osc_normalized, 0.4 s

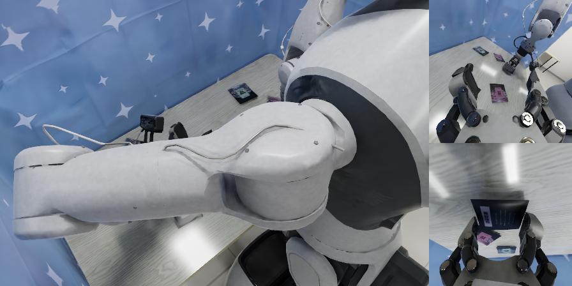R 255 -157 31, 0 -1 -100, 20 98 -1, 83. L 325 138 179, 25 -97 0, -84 -22 50, 93. Camera -101 425 833, 45 -37 -81, -63 -78 0

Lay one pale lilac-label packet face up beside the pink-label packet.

[0.009, 0.075, 0.071, 0.076, 0.039, 0.000, -0.16, 0.000, 0.000, 0.000, 0.000, 0.000, 0.000, -0.52]
